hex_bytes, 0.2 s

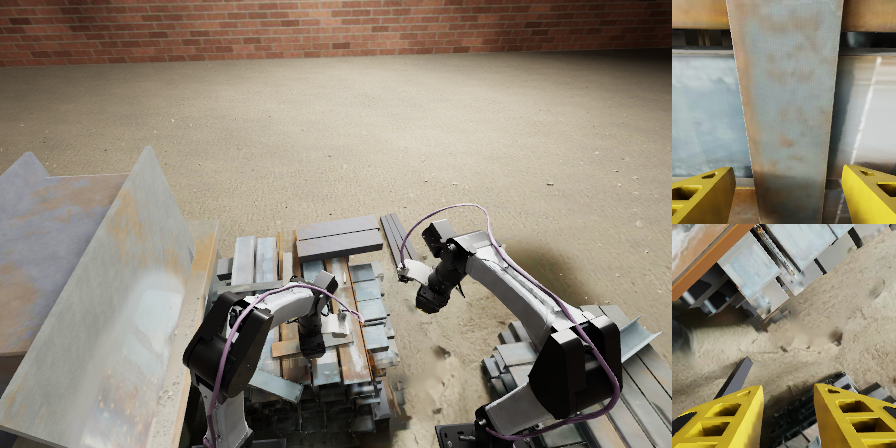R 220 694 408, -18 98 9, 47 1 88, 29. L -71 841 369, 0 100 0, 19 0 -98, 59. Camera 858, -1 71 70, 100 1 0

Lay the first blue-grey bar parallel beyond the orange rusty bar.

800800800800800800B3E7C78206B97E67EE82C5ED
